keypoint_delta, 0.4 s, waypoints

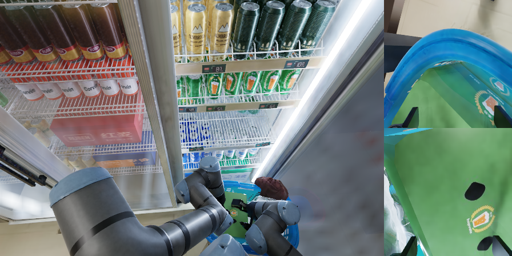R 225 971 253, -31 91 27, -84 -39 37, 87. L 129 959 214, 20 88 -42, -44 47 77, 87. Camera 890, 0 80 60, 100 0 0

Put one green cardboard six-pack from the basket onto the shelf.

R500501502504501496499498505 L502507499498502502502498495
